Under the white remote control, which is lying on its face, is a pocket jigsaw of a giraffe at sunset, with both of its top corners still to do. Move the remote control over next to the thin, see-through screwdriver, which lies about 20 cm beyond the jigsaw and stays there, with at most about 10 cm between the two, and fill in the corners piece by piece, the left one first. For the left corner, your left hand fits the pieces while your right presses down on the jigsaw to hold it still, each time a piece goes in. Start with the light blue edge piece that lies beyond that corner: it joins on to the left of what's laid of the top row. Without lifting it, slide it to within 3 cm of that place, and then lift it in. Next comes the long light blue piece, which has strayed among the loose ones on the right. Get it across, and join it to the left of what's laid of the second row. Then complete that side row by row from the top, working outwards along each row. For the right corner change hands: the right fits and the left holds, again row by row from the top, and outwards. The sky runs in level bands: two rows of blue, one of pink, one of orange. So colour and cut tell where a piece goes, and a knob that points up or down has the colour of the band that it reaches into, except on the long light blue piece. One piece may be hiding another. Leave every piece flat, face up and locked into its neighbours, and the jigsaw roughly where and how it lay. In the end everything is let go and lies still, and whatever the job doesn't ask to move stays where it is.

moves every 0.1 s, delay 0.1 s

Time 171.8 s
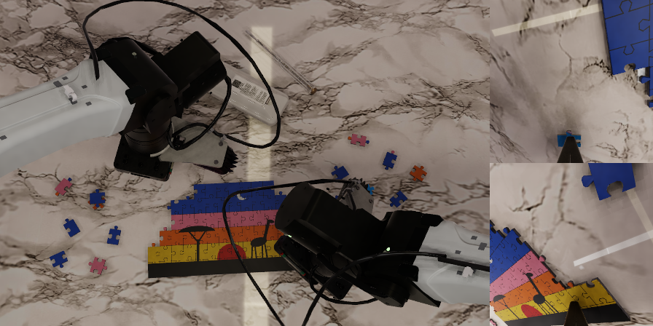C572 R519711296464591519572540443000 L476712326496600506477505403000

R506505497498500497500 L531505471494498497500
R506505497498500497500 L530505472493498497500
R506505497498500497500 L526505474493498497500
R506505497498500497500 L524505476493498497500
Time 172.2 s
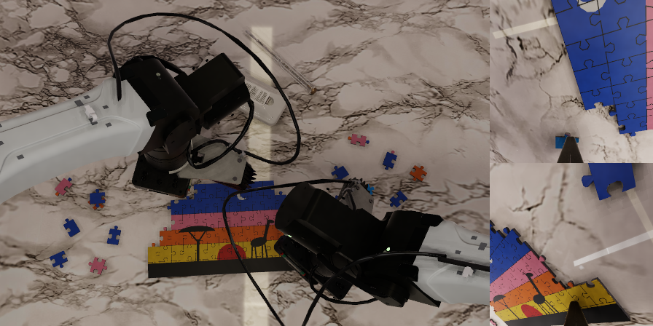C572 R519711296464591519572540443000 L482712321496600506477505403000

R506505498498500497500 L520503481494498497500
R506505497498500497500 L518501485494499496500
R506505497498500497500 L515497487494499496500
R506505497498500497500 L514493488495499496500
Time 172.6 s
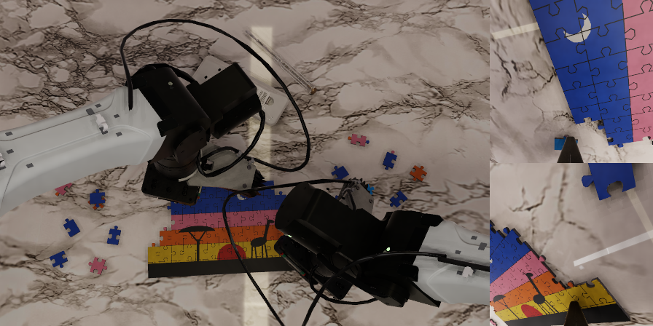C572 R519711296464591519572540443000 L484712320497600506478505403000

R506505497498500497500 L514488488495499497500
R506505498498500497500 L514483488495499497500
R506505497498500497500 L512476490495499497500
R506505497498500497500 L510469493497499497500
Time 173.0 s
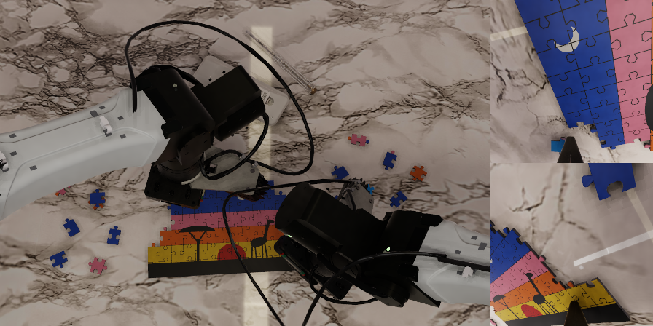C572 R519711296464591519572540443000 L485711317497600503477502403000

R506505497498500497500 L503464495497498497515
R506505497498500497500 L496462495497499497515
R506505497498500497500 L495473499497499497528
R506505497498500497500 L497480504498499496516
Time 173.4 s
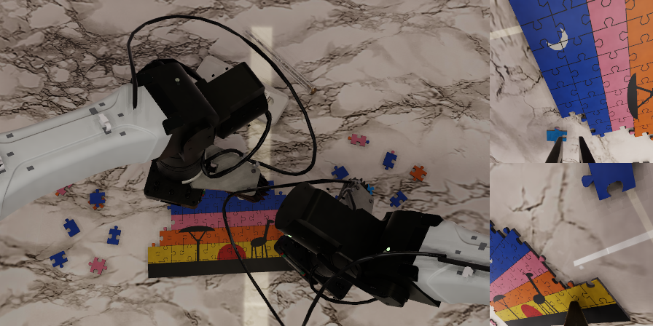C572 R519711296464591519572540443000 L484709316494600500477498403019

R506505497498500497500 L500485508499499494510
R506505498498500497500 L501485508500499494500
R506505498498500497500 L502489507499499495500
R506505497498500497500 L503492506499500495500
